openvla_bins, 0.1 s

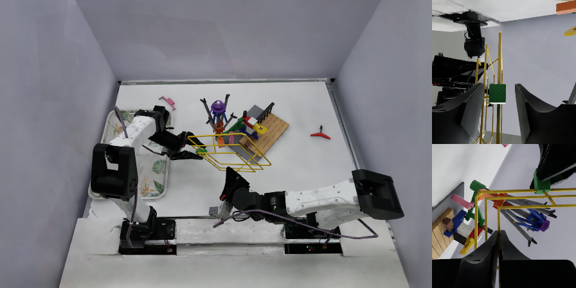R 44 100 854, -58 -41 70, -53 -47 -71, 3. L -59 29 884, 79 43 43, 26 -88 41, 41. Camera 959, 0 -50 -87

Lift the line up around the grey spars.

128 128 128 128 128 128 0 128 128 128 128 128 128 124
